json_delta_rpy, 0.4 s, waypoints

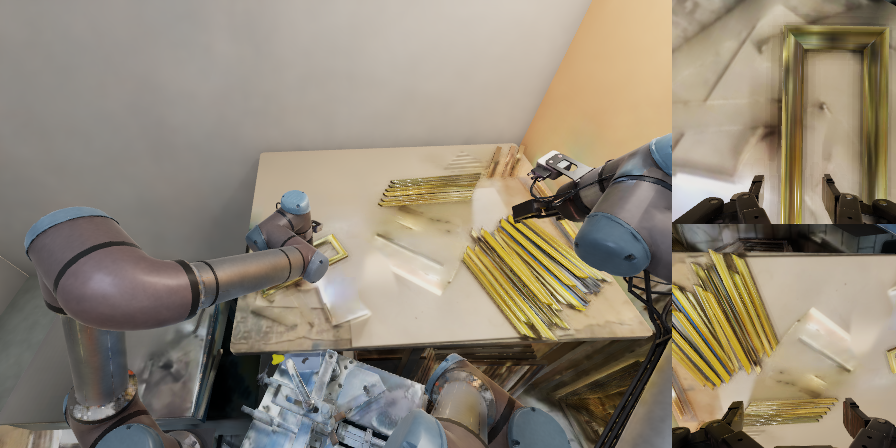R 379 -453 432, 49 0 -87, 0 100 0, 88. L 530 85 50, 0 0 -100, 88 47 0, 54. Camera -64 -16 940, 66 -1 -75, -3 -100 -2

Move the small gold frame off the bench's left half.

{"left": {"position": {"x": 0.1, "y": -0.1, "z": -28.6}, "grip": 0.62}}
